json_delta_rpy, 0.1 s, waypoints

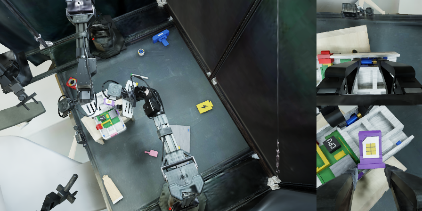R -83 33 190, -63 38 -67, 53 85 -1, 33. L -186 65 157, -21 1 -98, -3 100 2, 29. Camera -40 -298 1037, 13 27 -95, 90 -44 0

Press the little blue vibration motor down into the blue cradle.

{"right": {"position": {"x": 0.1, "y": 0.1, "z": -0.1}, "rotation": {"roll": 0.0, "pitch": 0.1, "yaw": 0.2}, "grip": 0.00}, "left": {"position": {"x": -1.8, "y": 0.8, "z": -4.0}, "rotation": {"roll": 0.2, "pitch": -0.3, "yaw": -0.3}, "grip": 0.70}}
